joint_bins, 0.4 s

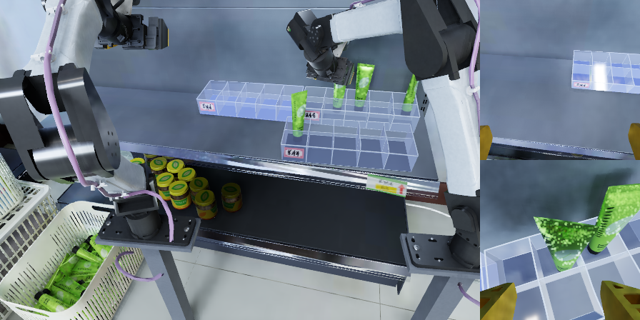R joints 38 123 101 -40 41 51, 466 -85 584, 69 -30 -66, -40 -91 0, 55. L joints 18 53 66 -47 15 11, 278 356 763, 84 0 -54, 0 -100 -1, 93. Camera -416 1 1016, 75 17 -64, 16 -98 -8

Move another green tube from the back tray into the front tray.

128 128 128 127 128 128 153 128 128 128 128 128 128 255
